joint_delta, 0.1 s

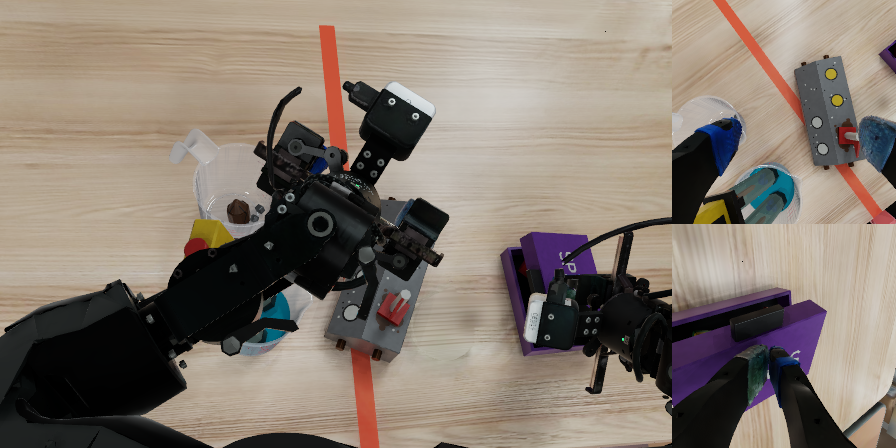R joints 13 65 -68 99 -8 -3 -23, 253 -202 83, 61 17 -77, 79 -6 61, 0. L joints -37 -40 55 119 -45 26 64, 301 33 222, 53 -37 -76, -58 -82 0, 75. Camera 1 202 865, 37 -20 -91, -8 -98 18

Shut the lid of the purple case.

R499468492476484497489500 L500500500500500500500501
